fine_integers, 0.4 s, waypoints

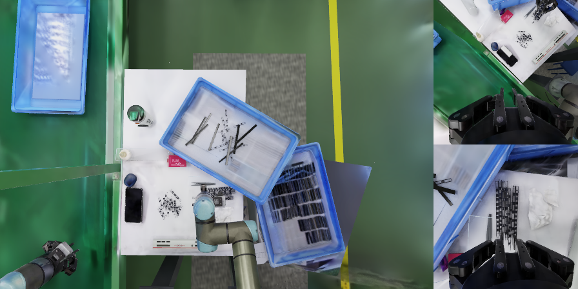R 515 -17 60, -1 4 -100, -100 -7 1, 23. L 369 440 349, 0 1 -100, -72 -70 0, 23. Camera 707 -73 1323, 4 0 -100, 0 -100 0
51540,-1743,5974,-22803,21286,535,2255,36888,43951,34908,-28875,12208,75,2290

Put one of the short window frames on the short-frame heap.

59308,-4957,14749,-23838,20191,338,2256,36892,43952,34915,-28877,12209,76,2272
